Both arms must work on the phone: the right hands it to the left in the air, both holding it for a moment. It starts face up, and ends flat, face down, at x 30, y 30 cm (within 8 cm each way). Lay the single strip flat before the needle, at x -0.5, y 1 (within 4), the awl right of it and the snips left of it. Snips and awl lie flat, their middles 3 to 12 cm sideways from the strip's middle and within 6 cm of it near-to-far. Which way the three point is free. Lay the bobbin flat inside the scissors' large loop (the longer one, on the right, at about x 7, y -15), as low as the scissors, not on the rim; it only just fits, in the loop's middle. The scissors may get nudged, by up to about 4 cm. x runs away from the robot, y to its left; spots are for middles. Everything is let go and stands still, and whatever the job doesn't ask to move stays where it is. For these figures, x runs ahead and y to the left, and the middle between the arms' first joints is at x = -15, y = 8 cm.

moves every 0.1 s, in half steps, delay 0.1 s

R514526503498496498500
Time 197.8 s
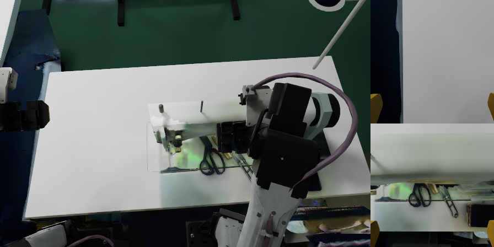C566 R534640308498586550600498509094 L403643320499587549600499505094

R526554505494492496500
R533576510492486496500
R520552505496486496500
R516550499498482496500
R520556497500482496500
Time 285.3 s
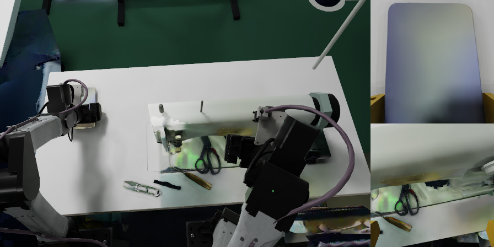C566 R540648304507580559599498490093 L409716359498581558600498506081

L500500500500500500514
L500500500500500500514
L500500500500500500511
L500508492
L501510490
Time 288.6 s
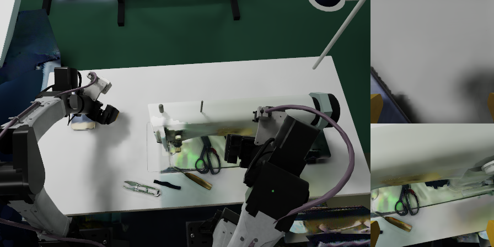C566 R540648304507580559599498490093 L430710360535585539582492444094

L575480516509560486500
L575480514511560485492
L575480512511560483492
L576480510513560481488
L576482508513558479491
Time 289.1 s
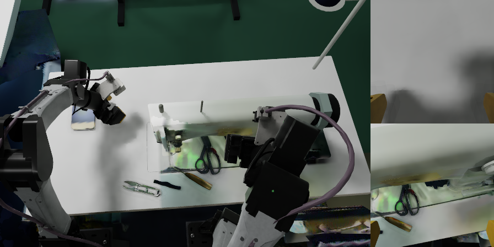C566 R540648304507580559599498490093 L441710359550583522558486420084

L576482504513558479487
L576484500513558477491
L578484500515558475488
L578484498516556473491
L578484496516554473487
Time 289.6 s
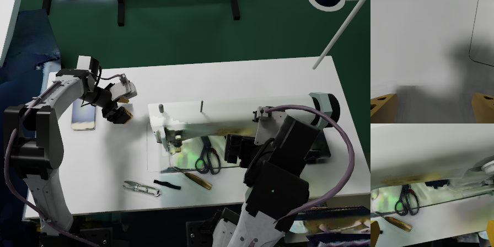C566 R540648304507580559599498490093 L453711356563578503527483405064

L580482495516554471491
L581482491518554469487
L581482489518552467491
L579484485516552465493
L579486485516550465500
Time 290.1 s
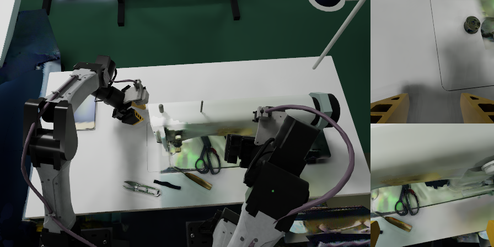C566 R540648304507580559599498490093 L465710351570570482492483402044

L579496483518550463500
L577502478518548463500
L573508478516544465500
L563510482514538467500
L555508485514532471500
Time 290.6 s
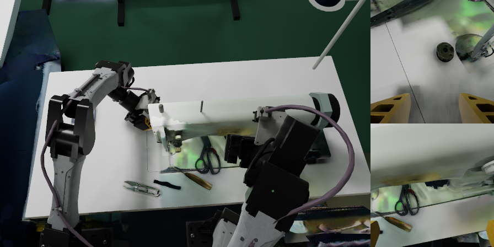C566 R540648304507580559599498490093 L477713344571559462460489409042

L540500494511522475500
L536496498507514480500
L536496498503508482500
L536498496501506486500
L534500494499504488500
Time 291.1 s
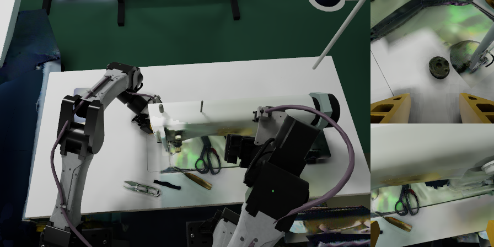C566 R540648304507580559599498490093 L482715341570555454448495415042

L532498496497502488500
L526496499497502490500
L518496507497498490500
L511494513501496490500
L509494515501496490500
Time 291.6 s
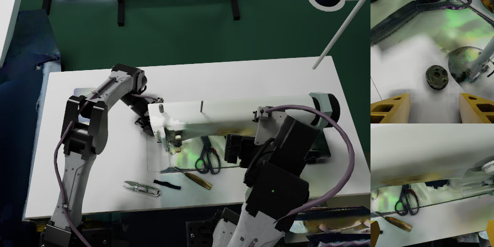C566 R540648304507580559599498490093 L484716339569553452446494416042

L509492513501496490500
L511492513501496490500
L513494511501496490500
L513494511500496492500
L513494511500496492500
L509496511500496492500
L508498508
L504500504
